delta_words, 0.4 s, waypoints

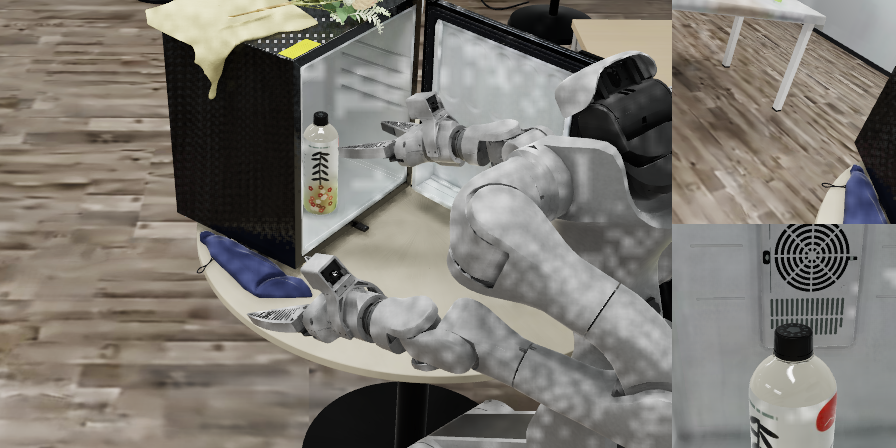R 56 1101 1849, -71 33 62, 66 0 75, 119. L -83 1069 1334, -59 37 72, 66 -30 69, 119. Camera 1363, 0 58 82, 100 0 0

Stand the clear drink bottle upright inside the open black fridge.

done
